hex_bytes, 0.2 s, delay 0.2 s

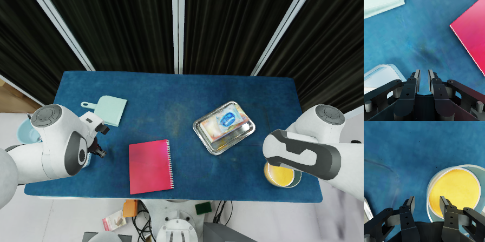R 399 758 172, 5 99 -9, 34 -10 -94, 44. L -304 752 179, 1 100 -3, 85 -2 -53, 15. Camera 832, 2 92 38, 100 -3 0

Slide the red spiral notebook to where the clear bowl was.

7B77EF6508097FF7C17AC84D8A18177F882A9DEFE9
